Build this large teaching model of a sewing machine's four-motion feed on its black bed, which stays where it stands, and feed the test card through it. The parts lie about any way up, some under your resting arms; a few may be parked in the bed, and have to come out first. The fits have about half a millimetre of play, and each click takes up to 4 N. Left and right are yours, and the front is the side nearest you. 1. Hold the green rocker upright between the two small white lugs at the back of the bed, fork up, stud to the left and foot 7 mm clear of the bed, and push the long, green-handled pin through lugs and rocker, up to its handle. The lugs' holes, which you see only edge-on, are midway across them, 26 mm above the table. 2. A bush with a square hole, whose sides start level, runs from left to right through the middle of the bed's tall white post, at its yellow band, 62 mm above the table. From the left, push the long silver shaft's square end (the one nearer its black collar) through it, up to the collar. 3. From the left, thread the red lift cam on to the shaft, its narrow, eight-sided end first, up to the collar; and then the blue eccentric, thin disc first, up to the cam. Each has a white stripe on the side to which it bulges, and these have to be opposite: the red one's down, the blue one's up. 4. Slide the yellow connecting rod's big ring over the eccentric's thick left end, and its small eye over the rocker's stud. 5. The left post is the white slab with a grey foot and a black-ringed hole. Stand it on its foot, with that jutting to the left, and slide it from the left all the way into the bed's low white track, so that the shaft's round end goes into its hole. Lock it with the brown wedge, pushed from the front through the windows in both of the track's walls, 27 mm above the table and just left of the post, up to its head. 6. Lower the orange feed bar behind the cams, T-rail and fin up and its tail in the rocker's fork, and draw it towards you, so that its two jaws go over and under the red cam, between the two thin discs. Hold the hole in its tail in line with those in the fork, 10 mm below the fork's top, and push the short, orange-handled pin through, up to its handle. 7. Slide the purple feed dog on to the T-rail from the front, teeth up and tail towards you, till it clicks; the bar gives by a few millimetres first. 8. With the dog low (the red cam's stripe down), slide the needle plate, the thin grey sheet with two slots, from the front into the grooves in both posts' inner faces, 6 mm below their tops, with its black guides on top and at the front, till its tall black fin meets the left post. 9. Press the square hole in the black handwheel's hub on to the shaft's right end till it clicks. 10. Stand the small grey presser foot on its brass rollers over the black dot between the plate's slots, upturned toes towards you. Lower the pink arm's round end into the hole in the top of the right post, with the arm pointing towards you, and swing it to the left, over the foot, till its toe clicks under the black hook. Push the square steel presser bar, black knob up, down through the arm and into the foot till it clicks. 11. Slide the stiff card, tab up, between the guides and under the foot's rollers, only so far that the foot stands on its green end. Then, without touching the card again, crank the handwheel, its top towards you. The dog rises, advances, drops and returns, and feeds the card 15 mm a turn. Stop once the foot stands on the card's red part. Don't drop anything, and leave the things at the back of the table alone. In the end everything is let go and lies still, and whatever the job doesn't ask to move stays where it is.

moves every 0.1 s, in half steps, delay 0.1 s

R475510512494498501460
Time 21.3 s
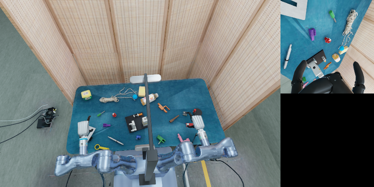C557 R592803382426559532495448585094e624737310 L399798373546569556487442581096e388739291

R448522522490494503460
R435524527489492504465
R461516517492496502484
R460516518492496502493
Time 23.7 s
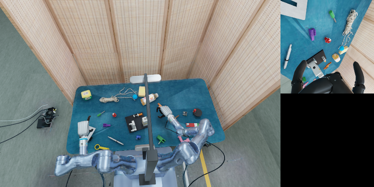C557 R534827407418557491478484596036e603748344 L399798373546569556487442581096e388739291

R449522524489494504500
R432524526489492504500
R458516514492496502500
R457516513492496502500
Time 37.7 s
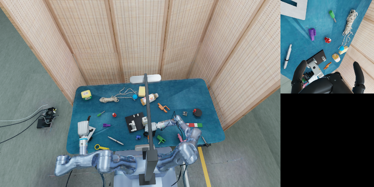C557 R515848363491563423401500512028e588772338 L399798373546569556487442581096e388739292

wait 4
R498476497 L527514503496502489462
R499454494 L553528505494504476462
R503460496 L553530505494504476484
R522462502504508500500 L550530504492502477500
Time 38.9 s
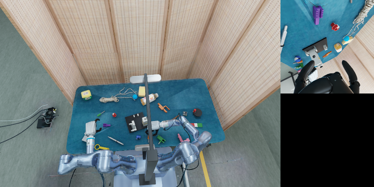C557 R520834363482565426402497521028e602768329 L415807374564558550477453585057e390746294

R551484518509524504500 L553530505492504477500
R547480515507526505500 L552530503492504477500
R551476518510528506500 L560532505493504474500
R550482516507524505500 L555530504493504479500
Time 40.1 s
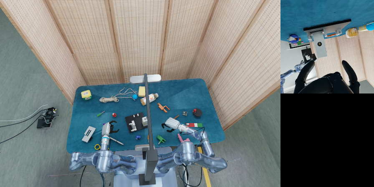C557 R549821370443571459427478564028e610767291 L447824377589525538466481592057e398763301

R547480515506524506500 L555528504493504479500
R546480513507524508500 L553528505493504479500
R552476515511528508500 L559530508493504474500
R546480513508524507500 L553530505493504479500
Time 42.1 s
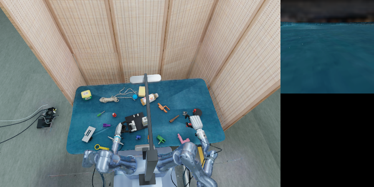C557 R589804381426561527489450586028e592773267 L472835381595499532468499595057e412776307

R514494504501508502500
R514494504503508501500
R512496505503506501500
R506496503
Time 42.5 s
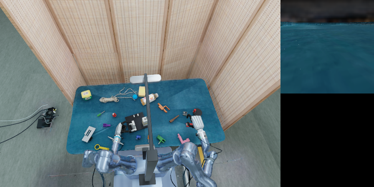C557 R591803382426560531495449586028e591773267 L472835381595499532468499595057e412776307

R504498503
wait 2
L505500502
L511500503
L515500503
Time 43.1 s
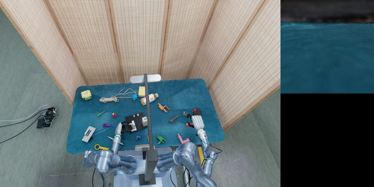C557 R592803382426560532495449586029e591773267 L473835382595499532468499595057e412776307

L515500506
L512500505
L511500503
L513502502
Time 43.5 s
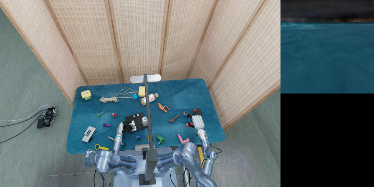C557 R592803382426560532495448586029e590773267 L475835382595499532468500595057e414777308

L514500504
L515500506
L509500504
L510500501
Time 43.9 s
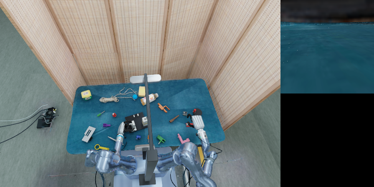C557 R592803382426560532495448586029e590773267 L478835383595499532468500595057e415778309

L509500504
L509500504e505500513
L505500502e502498512
hold
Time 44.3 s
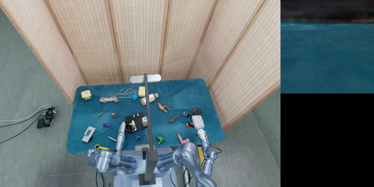C557 R592803382426560532495448586029e590773267 L480835384595499532468500595057e416778310

hold
hold
L499500498500500500460
L500500500500500500460
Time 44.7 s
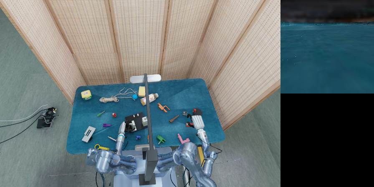C557 R592803382426560532495448586029e590773267 L480835384595499532468500595049e417778310

L498500501498500501465
L498500501498500501465
L498500501500500500465
hold
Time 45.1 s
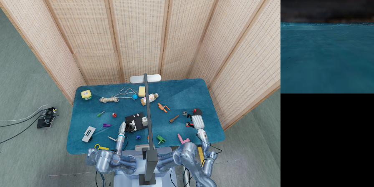C557 R592803382426560532495448586029e590773267 L480835384595499532468500595040e416778310

hold
hold
hold
L492500498
L486500496
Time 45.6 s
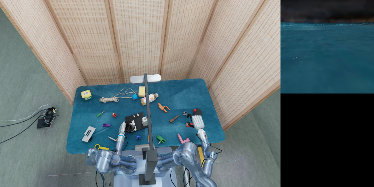C557 R592803382426560532495448586029e590773267 L480835384595499532468500595040e416778310

L485500497
L485500497
L484500495
L484500495
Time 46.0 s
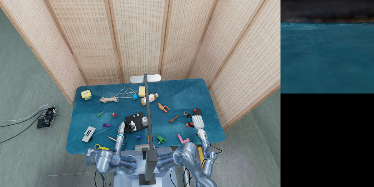C557 R592803382426560532495448586029e590773267 L478835383595499531469500595040e415777310

L484500495
L481500495
L484500495
L484500495
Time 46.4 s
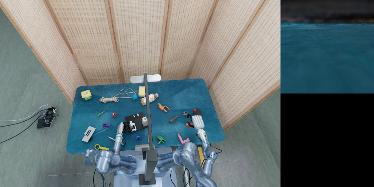C557 R592803382426560532495448586029e590773267 L475835382595499532468500595040e413776309

L484500495
L485500494
L492500498
L496500497
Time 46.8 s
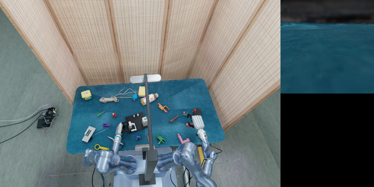C557 R592803382426560532495448586029e590773267 L473835381595499532468500595040e412775309

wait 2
L492500498
L486500496
L484500495
L484500495
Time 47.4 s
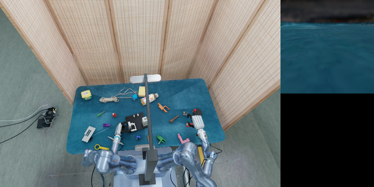C557 R592803382426560532495448586029e590773267 L471835381595499532468500595040e411775308

L484500495
L484500495
L483500494
L483500494
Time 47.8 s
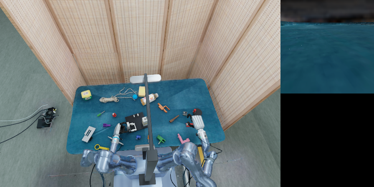C557 R592803382426560532495448586029e590773267 L468835380595499532468500595040e410774308

L487500498
L494500501
hold
hold
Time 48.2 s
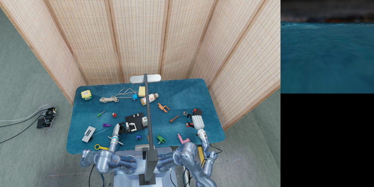C557 R592803382426560532495448586029e590773267 L467835379595499532468500595040e408772307

hold
L487476498500502509490
L479454496500504516490
L474464498500506525490
L475488500500508532490
L479498500499510535490
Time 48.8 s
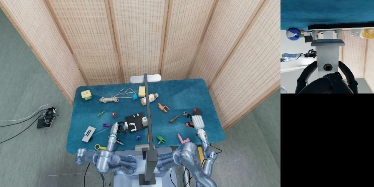C557 R592803382426560532495448586029e590773267 L463830378595514528473495596040e403766308

L481500499499510535490
L483502498500510532490
L481502499500508532490
L481502499499508535490
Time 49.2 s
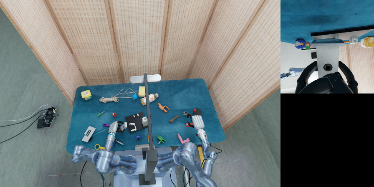C557 R592803382426560532495448586029e590773267 L459831378589542520483489598040e399760312

L481500499499510535490
L481500499501510534490
L481500499501508534490
L483502498498508533490
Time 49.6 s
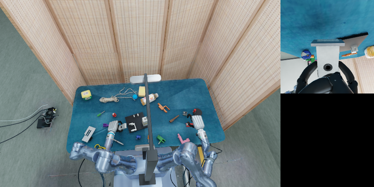C557 R592803382426560532495448586029e590773267 L455831378575564514493487599040e398756316

L483500498498510533490
L481500499501510534490
L481502499501510534490
L481504499499508535490
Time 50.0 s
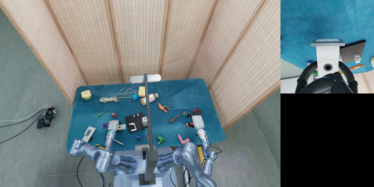C557 R592803382426560532495448586029e590773267 L451832377557582508505487599040e399754320

L482502501499508535490
L486502499500510532490
L486504496500510532490
L485504497499510535490
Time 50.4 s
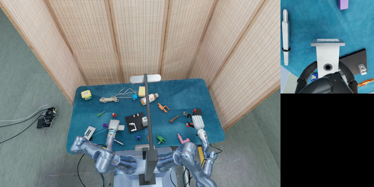C557 R592803382426560532495448586029e590773267 L446833377534594504515490598040e401754324

L487502498499510535490
L487504498501510534490
L486506496500508532490
L485520497500508532490
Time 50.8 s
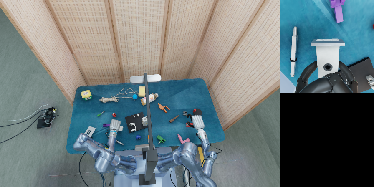C557 R592803382426560532495448586029e590773267 L443834377512599503523495597040e405755328

L485534497500508532490
L493540495499504519490
L502534499
L502528499
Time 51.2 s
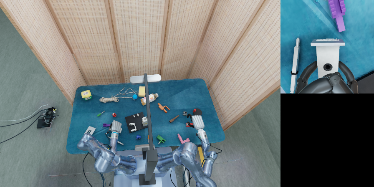C557 R592803382426560532495448586029e590773267 L441840377495600502527499596040e409760329

L503524498
L505518497
L505510497
L503510498
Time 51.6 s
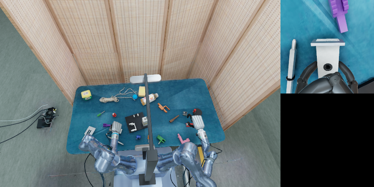C557 R592803382426560532495448586029e590773267 L441844376495600502527499596040e411763329

L502512499
L503510498
L503510498
L503512498
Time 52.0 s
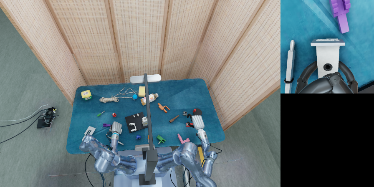C557 R592803382426560532495448586029e590773267 L441846377495600502527499596040e411763328

L503510498
L504506495
L504506495
L504504495
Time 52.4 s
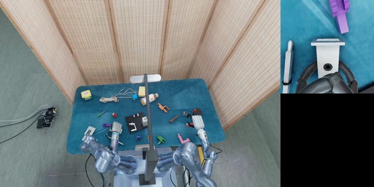C557 R592803382426560532495448586029e590773267 L441847377495600503527498596040e412764328

L503504494
L503504494
L504504495
L503504496
L503504496
L504504495
L504504495
L503504496
L503504496
L504504495
L503504496
L503504496
L503504496
L503504496
L503504496
L503504496
L503504496
L503504496497502499523
L503504496497502499523
L503502496497502499518
L498496501502500499505
hold
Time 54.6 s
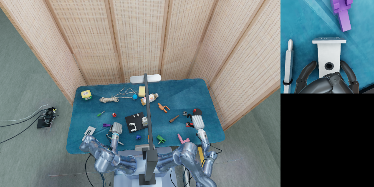C557 R592803382426560532495448586029e590773267 L441848376495600501528500596050e412764328

hold
hold
hold
hold
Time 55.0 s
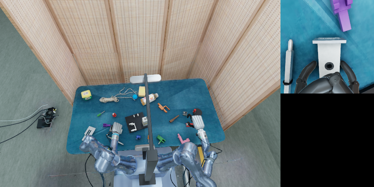C557 R592803382426560532495448586029e590773267 L441848376496600502528499596050e411764328

hold
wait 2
L502472499
L503442498
L502456503
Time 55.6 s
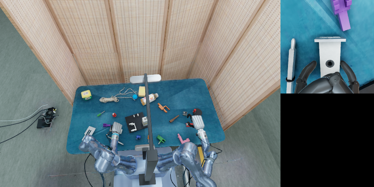C557 R592803382426560532495448586029e590773267 L442842376495600502528499596050e410762328

L499486503
hold
hold
hold
L513464516496500497492
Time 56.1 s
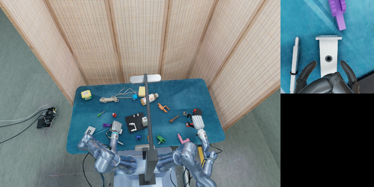C557 R592803382426560532495448586029e590773267 L441840376496600502528499596050e409757331

L525428532494502494492
L541412557495504487500
L548420565492506482500
L557438553491508480500
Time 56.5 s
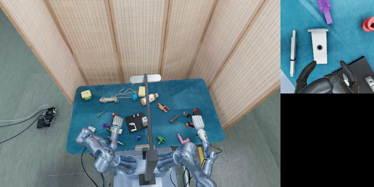C557 R592803382426560532495448586029e590773267 L447827383502600498529501596049e408748336

L558456534492508482500
L561466523489508481500
L538476515493504488500
L542484506493504488500
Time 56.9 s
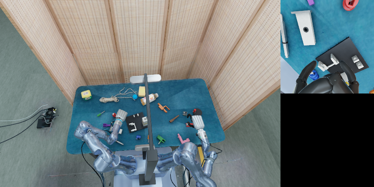C557 R592803382426560532495448586029e590773267 L458818391515599492534503594049e409736341

L560488497489506481500
L577482498490508478500
L547488499493506488500
L548492492492506486500
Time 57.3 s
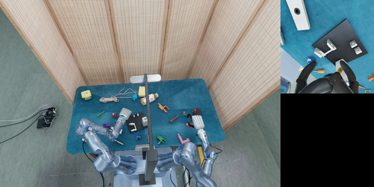C557 R592803382426560532495448586029e590773267 L469816391526595485538504592049e410732343

L558492486489506481500
L573490483489508476500
L543494490492504486500
L541496484493504488500
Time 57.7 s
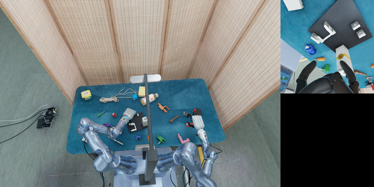C557 R592803382426560532495448586029e590773267 L480814388537590478542505591049e411731344

L556496473490506483500
L572496465487510477500
L548498476492506486500
L545498477494506485500
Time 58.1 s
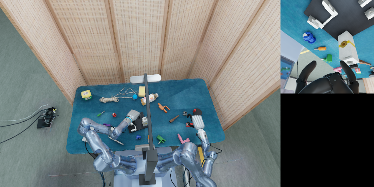C557 R592803382426560532495448586029e590773267 L490813383545584470546506588049e412733344

L557498471491506480500
L567500465487508477500
L543500478492506486500
L542502477494506485500
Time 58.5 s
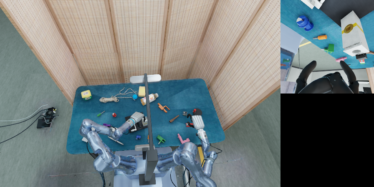C557 R592803382426560532495448586030e590773267 L501813377554575462551506586049e413738344

L554504470491506480500
L566506459487508477500
L565510461487508477500
L565516461489508476500
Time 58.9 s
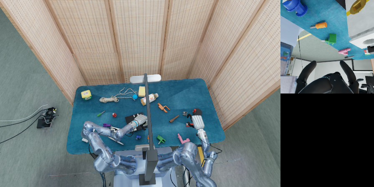C557 R592803382426560532495448586030e590773267 L511814372562565456555504584049e414745343

L564518462489508476500
L560530471488508479500
L556544481490506483500
L549548484491506484500
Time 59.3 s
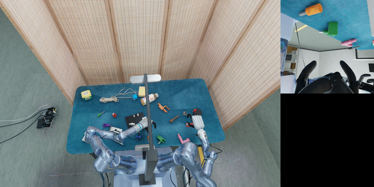C557 R592803382426560532495448586030e590773267 L524821366569550448559502580049e417758338

L536532487493506488500
L524530494498504492500
L519530497
L515530494497502495500
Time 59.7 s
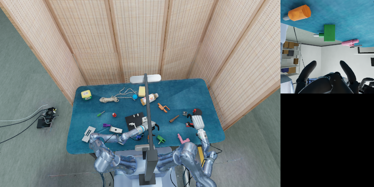C557 R592803382426560532495448586030e590773267 L529827364570545445562500579049e420767332

L513522495
L510520497
L511514496498500497500
L510514497
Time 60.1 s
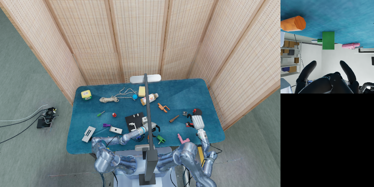C557 R592803382426560532495448586030e590773267 L531832364571543444562500578049e423773327

L508514498
L508512498499502498500
L508512498
L506506499
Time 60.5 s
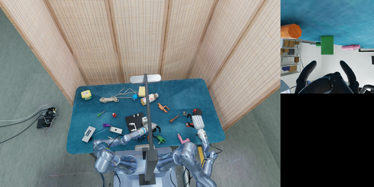C557 R592803382426560532495448586030e590773267 L532835364571542443562500578049e425776324

L503500498
hold
hold
L502504499
L502510499
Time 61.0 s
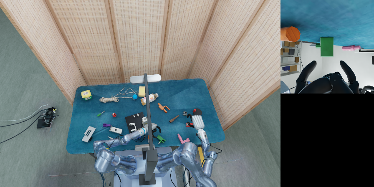C557 R592803382426560532495448586030e590773267 L532836363571541443562500578049e426778323

L503516498
L503516498
L503510498
L502510499
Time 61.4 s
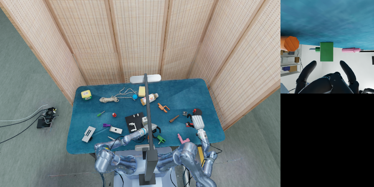C557 R592803382426560532495448586030e590773267 L533839363571541443562500578049e428781319

L502512499
L503516496
L503514498e519520469
L503508498
